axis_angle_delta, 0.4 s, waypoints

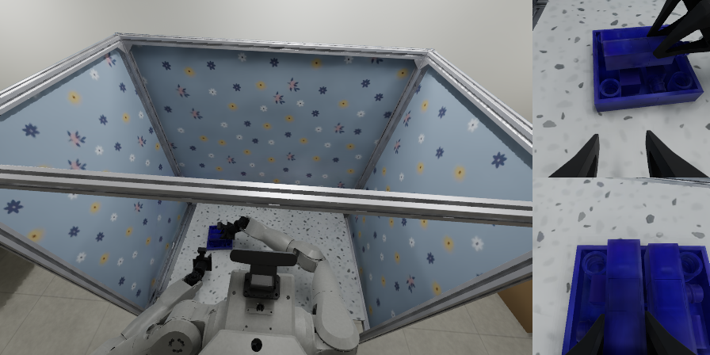R 540 292 80, -10 73 -67, 99 14 0, 30. L 397 343 108, 83 1 -55, 1 -100 0, 36. Camera -77 -6 1347, 67 3 -74, 7 -100 2

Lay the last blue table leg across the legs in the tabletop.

right position: -0.1 0.1 -1.2; rotation: 0.27 0.96 -0.11 0.2; gripper: 1.5
left position: 0.0 0.0 0.0; gripper: 3.6
